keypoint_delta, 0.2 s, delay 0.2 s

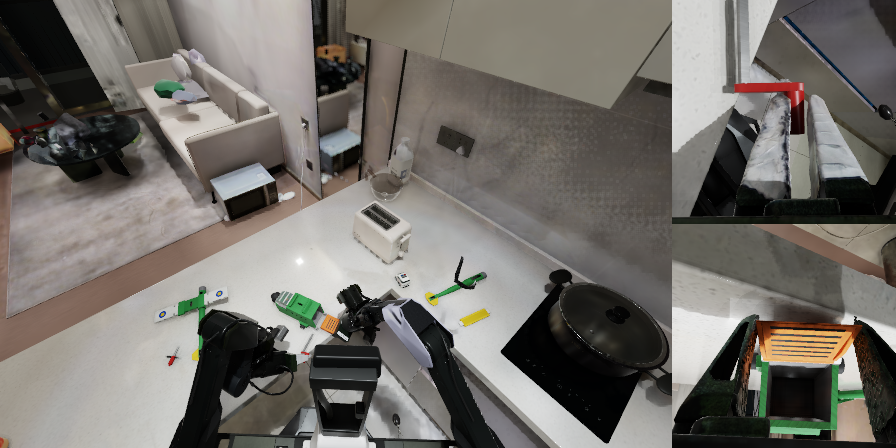R 1 943 422, -44 87 22, -44 0 -90, 53. L -104 928 316, 74 58 34, 67 -65 -36, 12. Camera 966, 0 72 70, 100 0 0

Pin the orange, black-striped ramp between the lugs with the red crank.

R497503500496501486507500508 L500500500492508504508493496
